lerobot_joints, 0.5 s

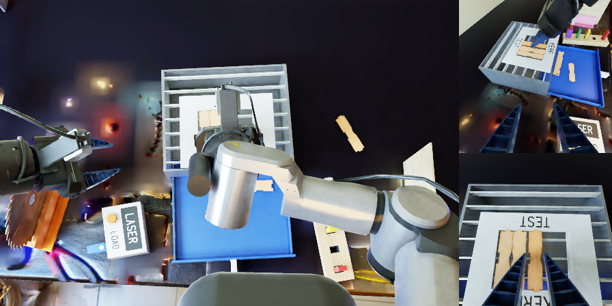R joints -59 -24 66 -95 -19 81 -14, 444 11 121, 57 6 -82, 11 -99 1, 25. L joints -13 74 -24 -97 -55 -50 -9, 364 226 187, 28 -75 -60, -94 -34 0, 45. Camera 134 2 1142, 25 1 -97, 2 -100 0
{"right_j1.pos": -58.9, "right_j2.pos": -24.0, "right_j3.pos": 66.5, "right_j4.pos": -94.8, "right_j5.pos": -19.1, "right_j6.pos": 81.5, "right_j7.pos": -14.5, "right_grip.pos": 25, "left_j1.pos": -13.0, "left_j2.pos": 73.5, "left_j3.pos": -23.6, "left_j4.pos": -97.3, "left_j5.pos": -54.8, "left_j6.pos": -50.2, "left_j7.pos": -9.2, "left_grip.pos": 45}

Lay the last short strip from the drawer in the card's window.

{"right_j1.pos": -57.3, "right_j2.pos": -36.2, "right_j3.pos": 68.6, "right_j4.pos": -110.1, "right_j5.pos": -24.3, "right_j6.pos": 73.1, "right_j7.pos": -26.5, "right_grip.pos": 34, "left_j1.pos": -13.0, "left_j2.pos": 73.5, "left_j3.pos": -23.6, "left_j4.pos": -97.3, "left_j5.pos": -54.8, "left_j6.pos": -50.2, "left_j7.pos": -9.2, "left_grip.pos": 45}
